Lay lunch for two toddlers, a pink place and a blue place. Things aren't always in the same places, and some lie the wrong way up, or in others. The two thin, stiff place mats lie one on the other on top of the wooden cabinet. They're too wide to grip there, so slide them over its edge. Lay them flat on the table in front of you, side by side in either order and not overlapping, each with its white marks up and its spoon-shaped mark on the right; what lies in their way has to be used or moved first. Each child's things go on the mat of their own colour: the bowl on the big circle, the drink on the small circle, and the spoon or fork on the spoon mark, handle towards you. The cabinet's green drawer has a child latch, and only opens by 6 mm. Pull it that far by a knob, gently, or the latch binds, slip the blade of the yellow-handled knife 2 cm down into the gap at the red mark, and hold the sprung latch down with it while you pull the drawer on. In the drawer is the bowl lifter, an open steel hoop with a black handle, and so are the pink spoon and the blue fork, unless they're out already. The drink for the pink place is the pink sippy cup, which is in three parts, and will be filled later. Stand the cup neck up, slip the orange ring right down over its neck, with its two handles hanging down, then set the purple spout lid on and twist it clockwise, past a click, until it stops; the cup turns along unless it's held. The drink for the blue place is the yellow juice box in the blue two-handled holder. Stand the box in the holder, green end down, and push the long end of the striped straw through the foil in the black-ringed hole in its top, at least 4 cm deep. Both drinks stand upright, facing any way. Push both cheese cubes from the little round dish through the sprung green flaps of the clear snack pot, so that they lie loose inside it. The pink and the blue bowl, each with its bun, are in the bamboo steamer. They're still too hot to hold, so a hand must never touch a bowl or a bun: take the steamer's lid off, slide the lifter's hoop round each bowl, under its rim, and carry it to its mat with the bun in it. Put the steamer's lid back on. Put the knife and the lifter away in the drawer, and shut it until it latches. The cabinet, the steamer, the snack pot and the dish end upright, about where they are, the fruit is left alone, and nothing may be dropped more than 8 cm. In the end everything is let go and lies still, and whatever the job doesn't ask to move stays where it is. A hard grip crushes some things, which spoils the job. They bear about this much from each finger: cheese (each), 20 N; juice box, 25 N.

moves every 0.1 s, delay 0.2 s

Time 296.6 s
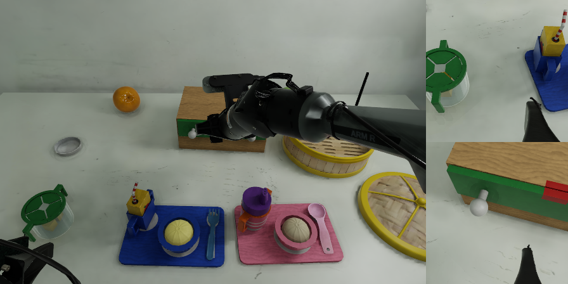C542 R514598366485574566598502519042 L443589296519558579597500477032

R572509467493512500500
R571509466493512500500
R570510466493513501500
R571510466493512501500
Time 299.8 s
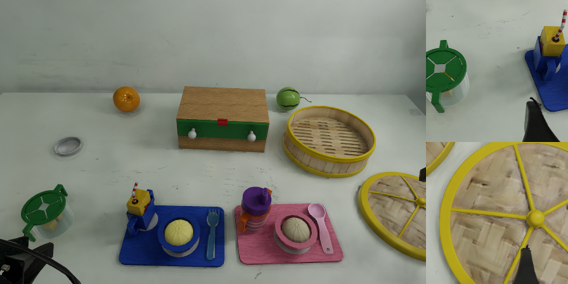C542 R608605330516589543593501464042 L443589296519558579597500477032

R505538520
R506530517
R506525514
R505515510
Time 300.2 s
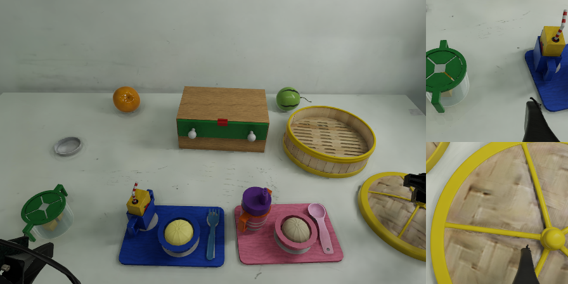C542 R609616336516589543593501464042 L443589296519558579597500477032

R504508507
R503503505
R503502504
R503501504
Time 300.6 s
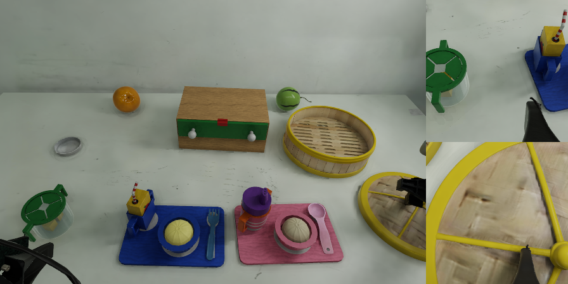C542 R609620337515589543593501464042 L443589296519558579597500477032

R503501503
R502501503
R502500503
R501499503501500499466
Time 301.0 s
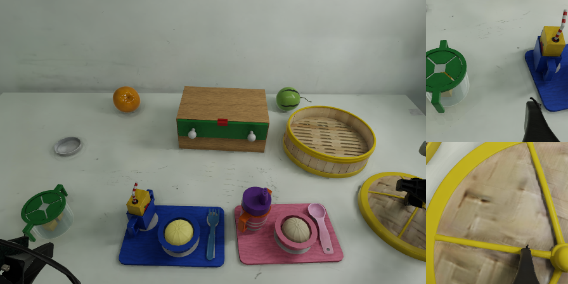C542 R610621338516589543594501465042 L443589296519558579597500477032

R500499502501500500466
R500500500500500500481
R499501498499500500490
R499501498499500500490
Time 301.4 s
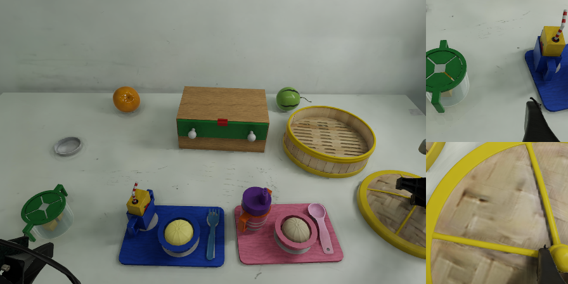C542 R610620339516588544594500465019 L443589296519558579597500477032

R499501498500500501490
R500501498
hold
hold
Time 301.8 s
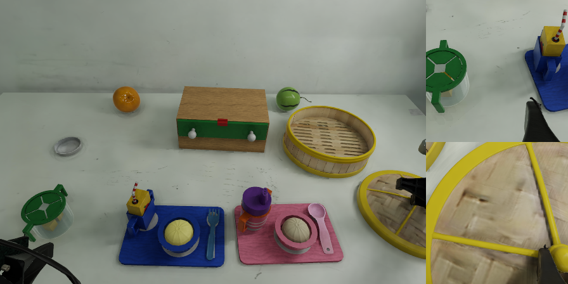C542 R610620339516588544594500466019 L443589296519558579597500477032

hold
hold
hold
R500481498
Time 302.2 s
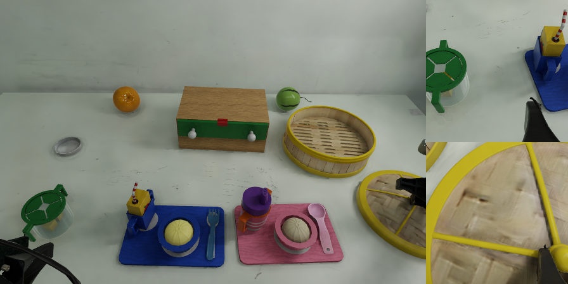C542 R610620339516588544594500466019 L443589296519558579597500477032

R500461498
R500447499
R502439505
R501444510503499498490
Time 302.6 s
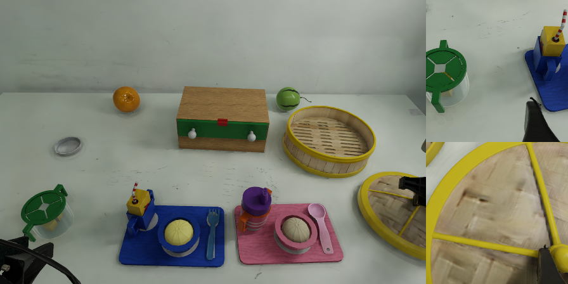C542 R609614336514590541594501465019 L443589296519558579597500477032

R498450513503498498490
R488460526502495498490
R479465539503493498490
R468474556503490499490
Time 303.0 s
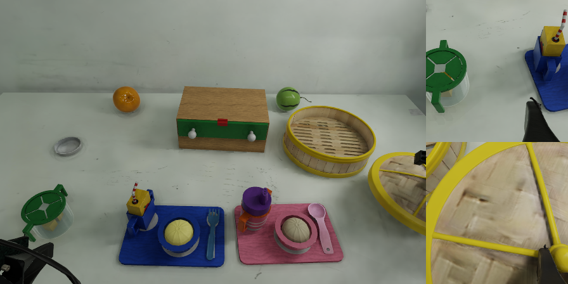C542 R608600339514590541594501466019 L443589296519558579597500477032

R463483566502488499490
R459488571502487498490
R458490572502487498490
R458489571503487499490
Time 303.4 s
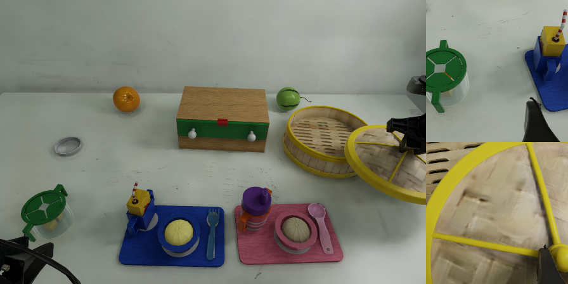C542 R596596359508590543598502478019 L443589296519558579597500477032

R458488570503487499490
R464491560503489499490
R468494549503491499490
R481501529502494499490
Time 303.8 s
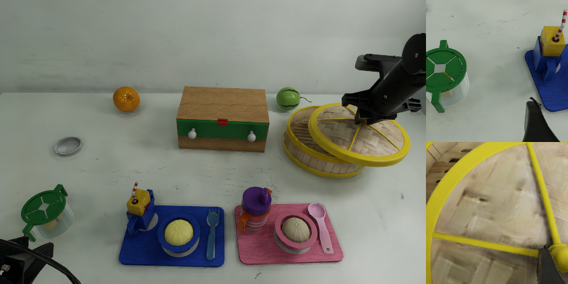C542 R583597382502589545600501492019 L443589296519558579597500477032

R491507515502497499490
R496502507503498499490
R498495506504499499490
R499490506504499499490
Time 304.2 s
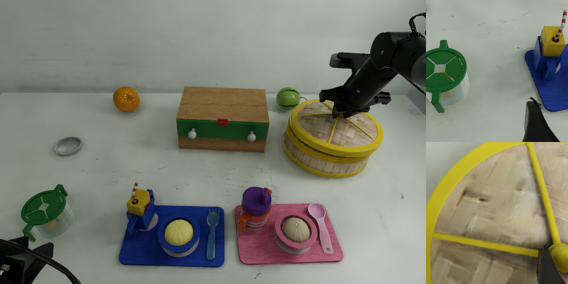C542 R578602388500590543600501497019 L443589296519558579597500477032

R499488506504499499490
R499488506504499499490
R499488506504499499490
R500489506504499500490
R500490505503500500490
R500492503
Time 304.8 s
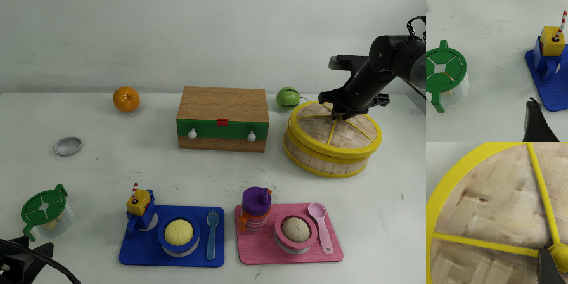C542 R578602388500590544600501497019 L443589296519558579597500477032

R500495502
R500498500
hold
hold
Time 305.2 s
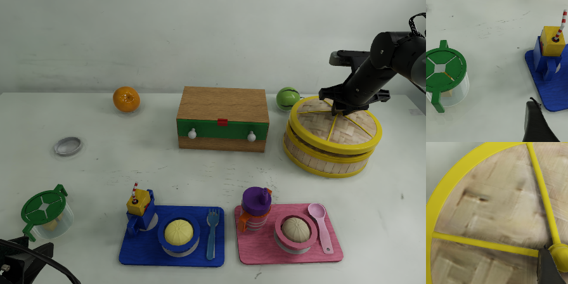C542 R578600390500589546600501497019 L443589296519558579597500477032

hold
R500501499
R500503499
R499505499500500499490
R499507499
R499508499
R499508500
R500508500
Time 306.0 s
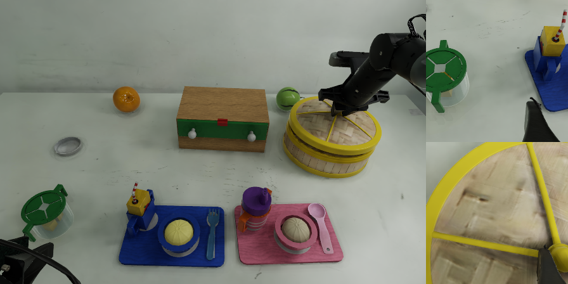C542 R578601389500589546600501497019 L443589296519558579597500477032

R500509500
R500508499
R500507499
R500506499
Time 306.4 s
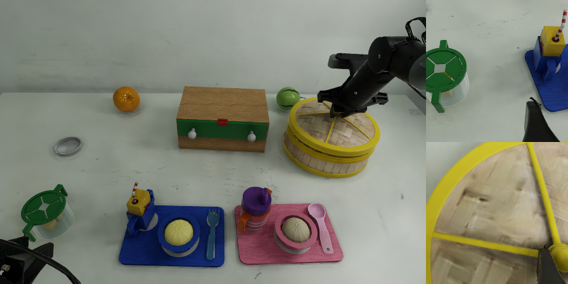C542 R578602390500588547600501497019 L443589296519558579597500477032

R500505499
R500506499
R500506499
R500504499
R500503499
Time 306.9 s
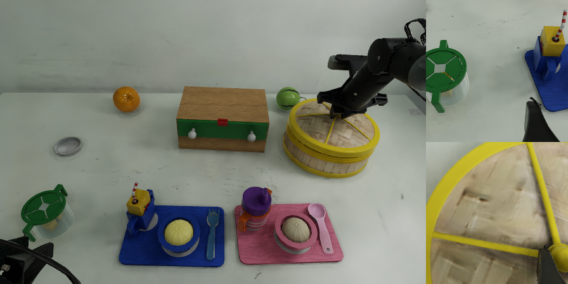C542 R578603390501589546600501497019 L443589296519558579597500477032

R500502500
hold
hold
hold
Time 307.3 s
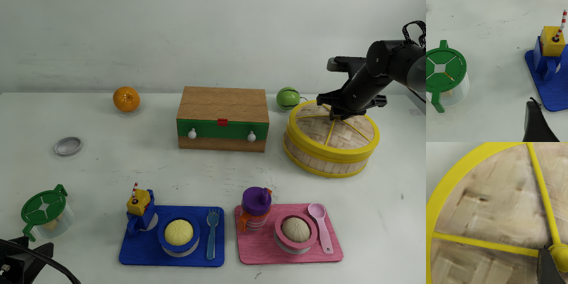C542 R578603389501589546600500497019 L443589296519558579597500477032

R500500500500500500522
R500500500500500500522
R500500500500500500514
hold
hold
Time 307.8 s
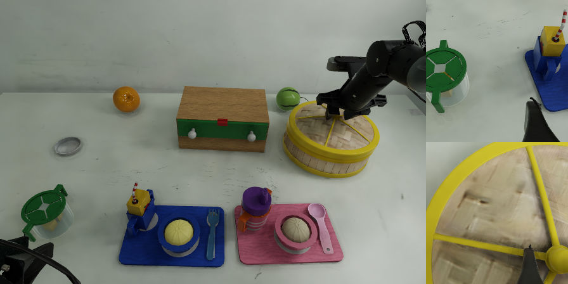C542 R578603390501588547600500497039 L443589296519558579597500477032

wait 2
R500485490
R500468481
R498463463501499500500
R496467449503497500500
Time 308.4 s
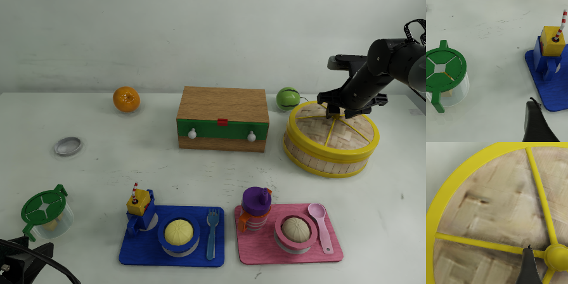C542 R578599388501588548600500497039 L443589296519558579597500477032

R493484436506495501500
R491497431509494501500
R489503428511493502500
R488503428512493502500
